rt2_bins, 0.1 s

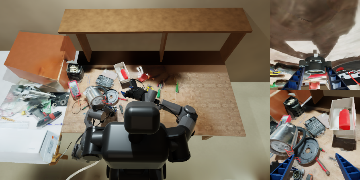R 441 85 210, 54 64 -55, 60 -75 -27, 82. L 350 200 26, 44 -31 -84, 58 82 0, 40. Camera -158 -20 1359, 46 3 -89, 2 -100 -2

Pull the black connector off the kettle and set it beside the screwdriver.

0 128 128 128 128 128 128 49 128 128 127 128 128 128 255
